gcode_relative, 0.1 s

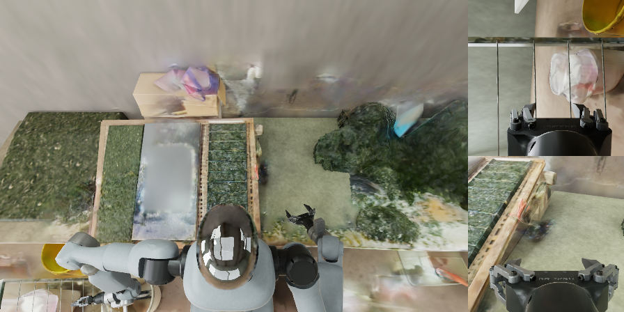R 312 -329 170, 80 25 -55, 30 -95 1, 102. L -115 741 -16, -17 91 -37, 10 -36 -93, 64. Camera -111 -11 1305, 54 0 -84, 0 -100 0

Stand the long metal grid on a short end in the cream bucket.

T2 G91 G1 X0.1 Y-0.9 Z-16.5 A0.0 B0.0 C0.0 S23.0
